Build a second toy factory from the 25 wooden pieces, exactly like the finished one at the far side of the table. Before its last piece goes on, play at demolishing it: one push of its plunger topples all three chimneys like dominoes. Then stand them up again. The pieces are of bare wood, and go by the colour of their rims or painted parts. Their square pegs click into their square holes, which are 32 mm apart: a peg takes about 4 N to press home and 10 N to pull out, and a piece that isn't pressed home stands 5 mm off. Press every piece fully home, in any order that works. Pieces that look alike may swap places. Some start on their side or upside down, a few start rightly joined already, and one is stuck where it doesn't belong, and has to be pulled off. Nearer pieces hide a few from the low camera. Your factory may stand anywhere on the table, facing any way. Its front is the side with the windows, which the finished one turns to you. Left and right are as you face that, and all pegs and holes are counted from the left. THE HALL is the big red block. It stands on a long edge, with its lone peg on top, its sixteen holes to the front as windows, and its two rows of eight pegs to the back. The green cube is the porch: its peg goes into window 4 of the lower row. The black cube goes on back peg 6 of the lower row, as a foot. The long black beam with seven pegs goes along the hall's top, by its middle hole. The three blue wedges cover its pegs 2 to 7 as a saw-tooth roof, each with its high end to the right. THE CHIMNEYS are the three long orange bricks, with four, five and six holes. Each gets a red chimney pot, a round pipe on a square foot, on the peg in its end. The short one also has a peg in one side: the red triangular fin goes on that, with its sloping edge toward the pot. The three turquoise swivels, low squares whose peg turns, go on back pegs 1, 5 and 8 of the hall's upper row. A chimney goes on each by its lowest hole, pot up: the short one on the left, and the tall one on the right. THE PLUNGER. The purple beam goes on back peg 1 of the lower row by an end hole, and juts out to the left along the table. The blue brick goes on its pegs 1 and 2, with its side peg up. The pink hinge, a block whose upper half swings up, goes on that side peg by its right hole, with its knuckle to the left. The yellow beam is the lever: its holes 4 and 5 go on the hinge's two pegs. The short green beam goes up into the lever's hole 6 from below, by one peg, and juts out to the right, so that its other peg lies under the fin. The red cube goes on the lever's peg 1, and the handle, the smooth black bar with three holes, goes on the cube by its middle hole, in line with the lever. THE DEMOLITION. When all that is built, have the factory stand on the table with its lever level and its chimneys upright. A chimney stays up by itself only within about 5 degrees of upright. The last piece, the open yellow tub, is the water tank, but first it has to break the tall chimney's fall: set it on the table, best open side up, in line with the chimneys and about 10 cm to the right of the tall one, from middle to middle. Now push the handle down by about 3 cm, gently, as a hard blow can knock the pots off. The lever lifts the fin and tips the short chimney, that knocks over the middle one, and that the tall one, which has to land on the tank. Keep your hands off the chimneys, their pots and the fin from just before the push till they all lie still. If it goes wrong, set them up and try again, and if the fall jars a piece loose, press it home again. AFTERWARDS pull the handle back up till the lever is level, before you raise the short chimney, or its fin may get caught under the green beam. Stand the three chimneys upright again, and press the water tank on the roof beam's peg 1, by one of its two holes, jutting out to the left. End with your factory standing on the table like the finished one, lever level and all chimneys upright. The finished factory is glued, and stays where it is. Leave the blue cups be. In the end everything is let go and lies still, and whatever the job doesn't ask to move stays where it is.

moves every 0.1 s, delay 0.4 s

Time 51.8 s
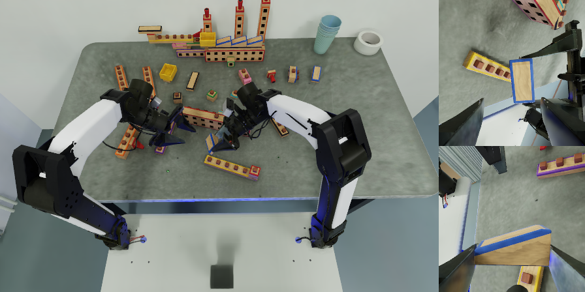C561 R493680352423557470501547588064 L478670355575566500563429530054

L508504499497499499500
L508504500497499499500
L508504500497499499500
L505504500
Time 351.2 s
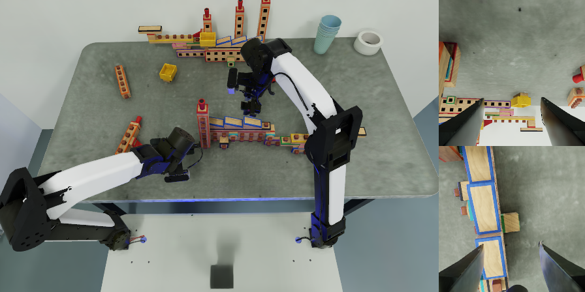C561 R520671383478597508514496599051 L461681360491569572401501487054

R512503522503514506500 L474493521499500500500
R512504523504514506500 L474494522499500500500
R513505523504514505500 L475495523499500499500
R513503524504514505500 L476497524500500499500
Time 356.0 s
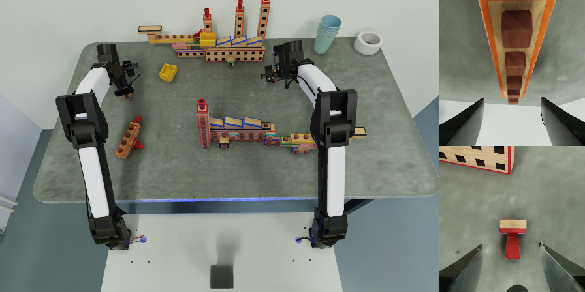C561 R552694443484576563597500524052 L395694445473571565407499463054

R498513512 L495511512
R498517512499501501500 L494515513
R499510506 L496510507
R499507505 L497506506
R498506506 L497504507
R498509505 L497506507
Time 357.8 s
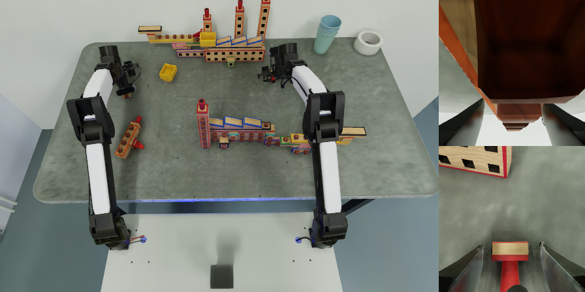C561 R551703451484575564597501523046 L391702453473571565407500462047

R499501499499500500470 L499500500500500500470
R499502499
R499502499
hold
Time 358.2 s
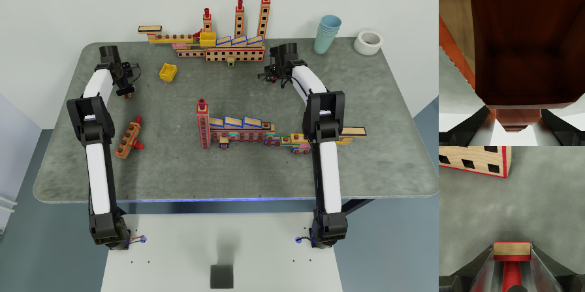C561 R551703451484575564597501523031 L391702453473571565407500463032

hold
hold
R496485495500500502490 L506483499502500497490
R492469490499499504490 L511466498503501494490
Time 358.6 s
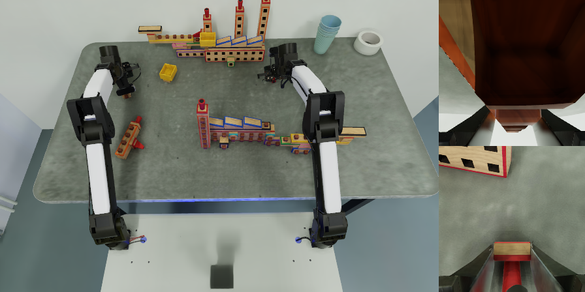C561 R551703451485576564597500522031 L391702453473571565407499463032

R484462484498498508490 L521463497504501489490
R478461482499497512490 L528464498506502485490
R477469481499497513490 L528475497506502485490
R477476479498498513490 L529482497505502484490
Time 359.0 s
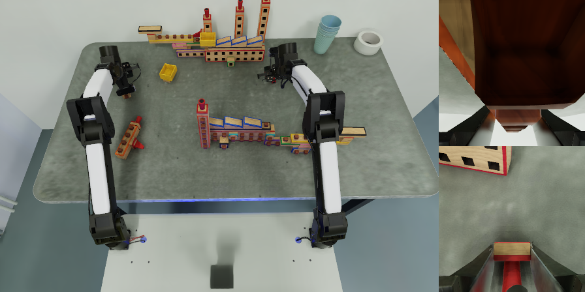C561 R551702450485577562598501522031 L392701453474572565407501462032

R476476477498498514490 L529481498506502484490
R474474478498497514490 L529479499507502484490
R474472478499497515490 L529478499507502484490
R474474477498497515490 L528478498507501484490
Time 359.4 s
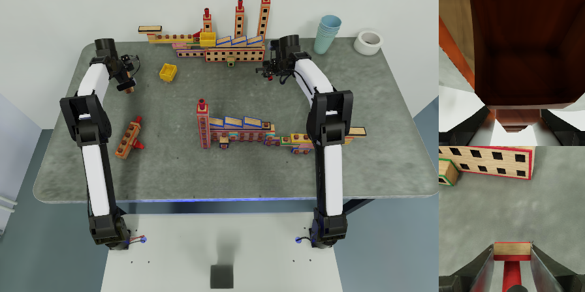C561 R544691442474577559596514523031 L399692451486571569408516464032

R474474478499497515490 L528478498506502485490
R474473478499497515490 L528478499507502484490
R474473477499497515490 L529478498507502483490
R475473478499497515490 L529478498507502484490
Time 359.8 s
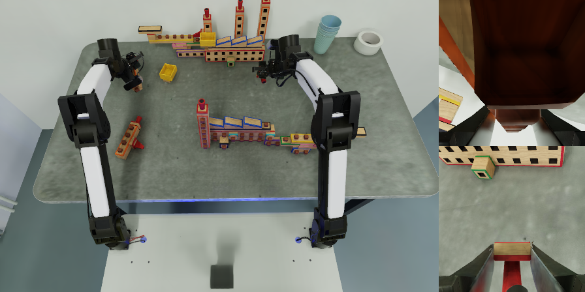C561 R536684433461575553592531524031 L409688450500568573412534467032

R474472478499497515490 L529476498507502484490
R474472477499497515490 L529476498507502483490
R475472478499497515490 L529477498507502484490
R475472478500497515490 L529477497507502484490
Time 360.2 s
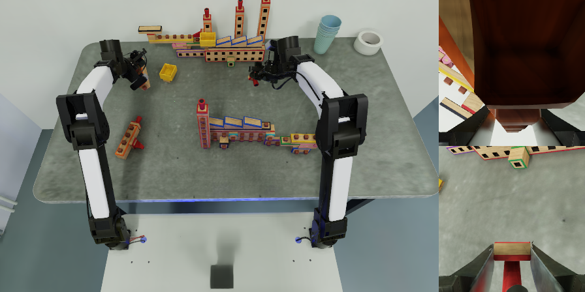C561 R528678424449571549586546523031 L417685449510564576418549470032

R475472477499497515490 L529476497507502483490
R475472477499497515490 L529475497506503483490
R475471477499497515490 L529475497507503483490
R474471476500498516490 L529475496507502483490
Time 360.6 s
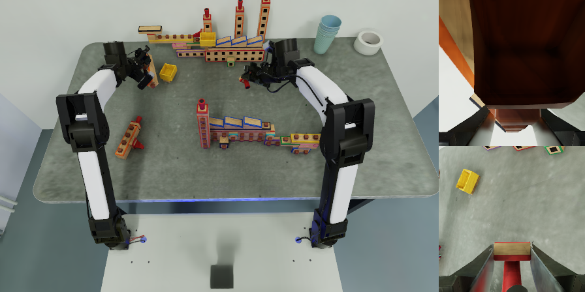C561 R519670414435562543575563522031 L427680448523555580429566476032

R475471477500498515490 L528476496506502484490
R475469480500497516490 L529474496507503483490
R474469481499497516490 L530473496507503482490
R476472483499497514490 L527475496506503483490
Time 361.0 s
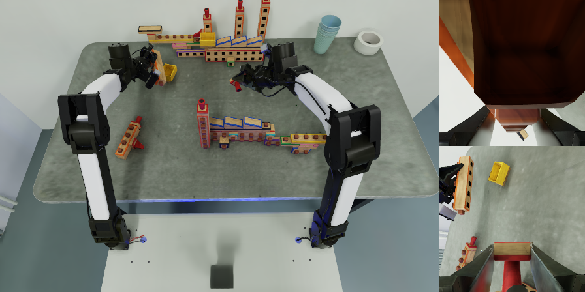C561 R510663405424553539562576519031 L436676447533545583441579481032

R486479493501498509490 L530473495507503481490
R495486503503499505490 L536471493508503479490
R499490507503500502490 L538469493509503477490
R499490509504499501490 L539468493509503476490
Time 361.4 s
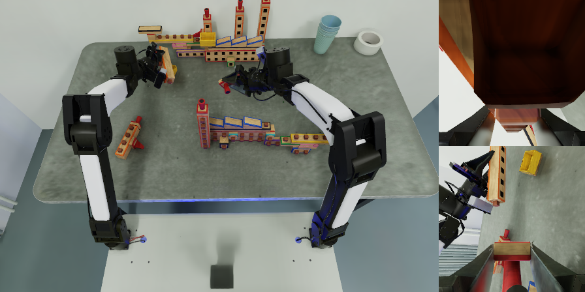C561 R501656397415541535548586516031 L445672446541533585457589487032

R499490509504499501490 L537470493509503476490
R500492509503499501490 L536474493507502476490
R500493505503499501490 L535475493507502476490
R501492502504499501490 L534473493507502476490
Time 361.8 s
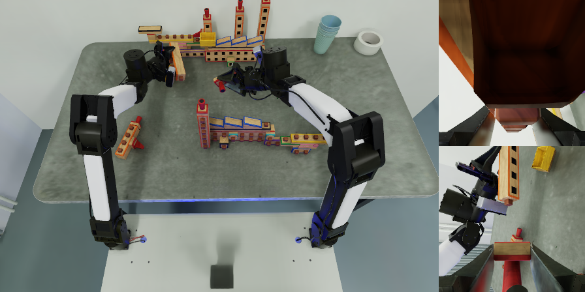C561 R498653397413537534543589515031 L457665444549514586478598497032

R500491500504499501490 L520480496505501483490
R500491500504499501490 L517480496505501485490
R501492501504499501490 L518480497505501485490
R501491501504499501490 L519481496504501485490
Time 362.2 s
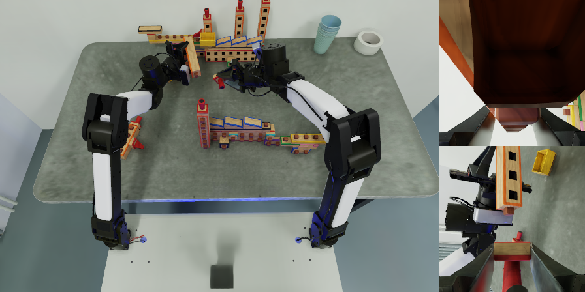C561 R498653399413537534543589514031 L472658442553492585505600506032

R501492501503500501490 L514486496503501489490
R500494500 L510487497503501490490
R500496500 L508488498503500491490
L508488498502500491490
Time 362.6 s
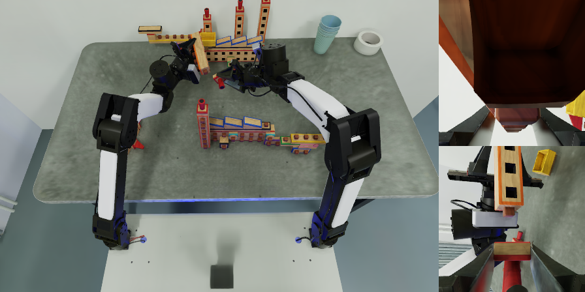C561 R498653399413536534543589515031 L479654442551479583521597512032

L508488498502501492490
L509489497502501493490
L507490498502501493490
L506490498502500493490
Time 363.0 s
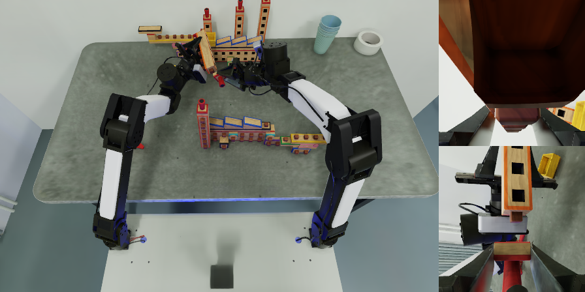C561 R498651400413535534542589517031 L484652441549471582531594515032

L506490498502500493490
L503491499501500495490
L502493499500501497490
L501494499
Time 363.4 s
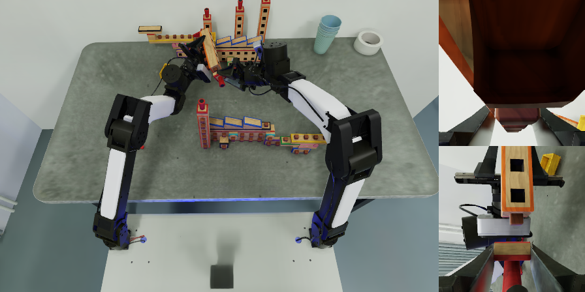C561 R498651400413535534542589517031 L487650440548466581537592516032

L500494499
L500494499
L500494499
L500495499
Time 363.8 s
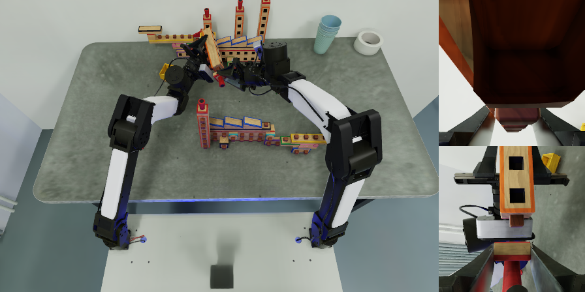C561 R498651399413535534542589517031 L489649440547464580540590517032

L500495499
L500495500
L500496500
hold
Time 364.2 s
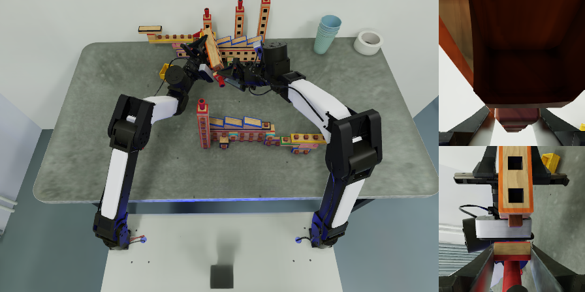C561 R498651399413535534542589517031 L489649440547464580540590516032

hold
hold
hold
R500499502
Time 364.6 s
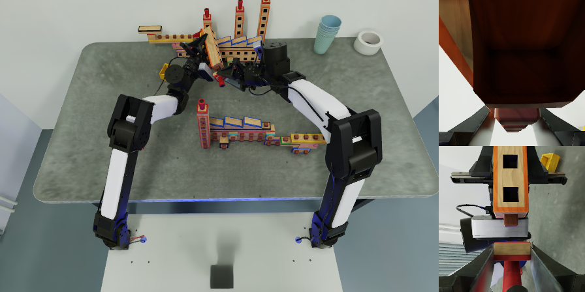C561 R498651399413535534542589517031 L489648440547463580541590517032

R500499503
R500498504501499500490
R500500505
R500501504
R500500504
R501499504500499501490
R501499504
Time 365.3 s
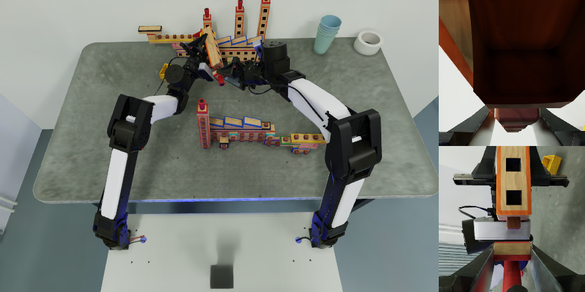C561 R497650400413534535542589518031 L489648440547463580541590517032

R501500503
R500499502
hold
R500500502
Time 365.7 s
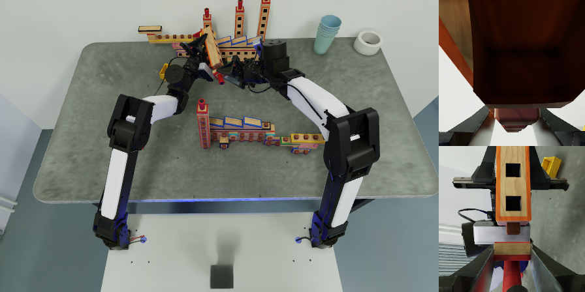C561 R497650402413534535542589518031 L489648440547463580541590517032

R500500503
R500500503
R500500503
R499500503
R499500504
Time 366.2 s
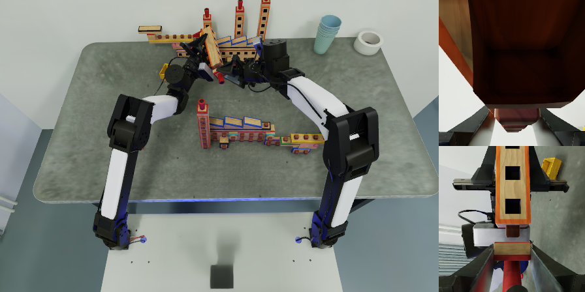C561 R497650402412534534542589518031 L489648440547463580541590517032

R500500504
R500500503
hold
hold
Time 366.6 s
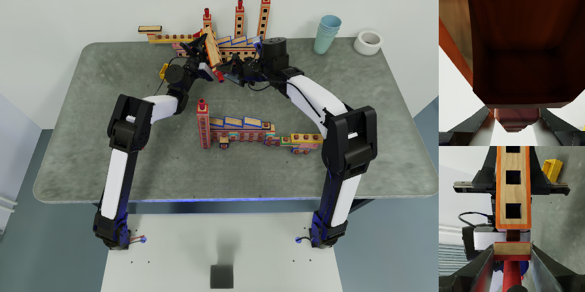C561 R497650403412534534541589518031 L489648440547463580541590517032

hold
R501499503 L503500498
R501499506501500499490 L505500497501501500490
R502498507502501499490 L504500497501502500490
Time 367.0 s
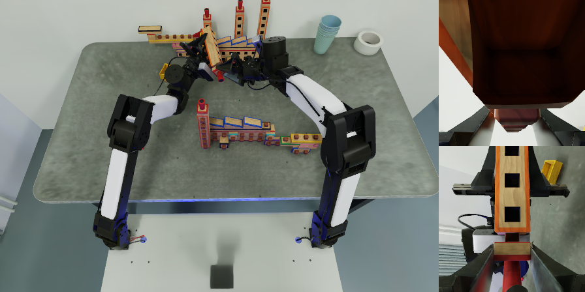C561 R497650404412534534541589518031 L489648440547463580541590517032

R503498509503503499490 L505500496
R504498509503503499490 L506500496501503501490
R503498508503503500490 L508500495501503501490
R503498507503503499490 L510500494502504501490
R504497509503503499490 L511500493502504501490
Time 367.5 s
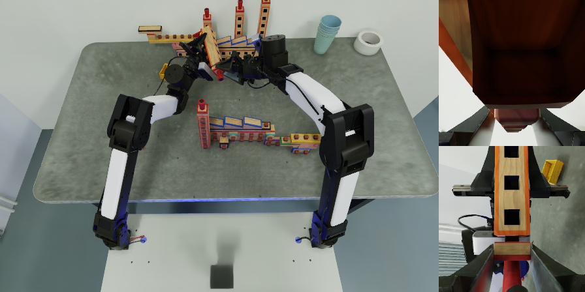C561 R497650405412534533541589518031 L488647440546463580541589517032

R504497511503503499490 L511499493502505501490
R505496513504504499490 L513500492502505501490
R507496515506506499490 L515500491502506502490
R507496515506506499490 L515500491502506502490
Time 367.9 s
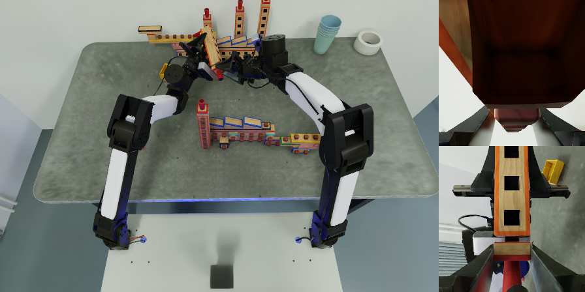C561 R496650405412534533541589518031 L488647440546463580542589518032

R507496515506506499490 L517500490502507502490
R507496514506506499490 L519499488503508502490
R508495516506507499490 L521499487503509502490
R509494518506508499490 L522499486503509502490
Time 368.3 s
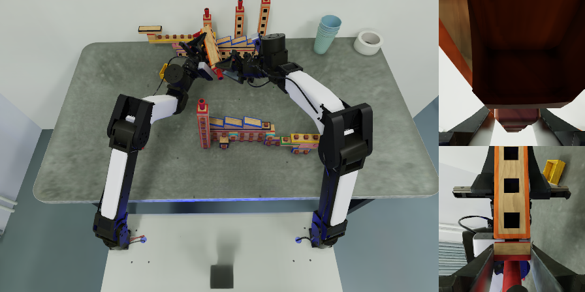C561 R496649405411533532540590518031 L488647440546462580542589518032

R510494519507509498490 L524499484503510502490
R511493521507509498490 L525498483504511502490
R511493523508510498490 L525499483504511502490
R500500500500500500490 L500500500500500500490
hold
L502501499
R501500502 L502501499
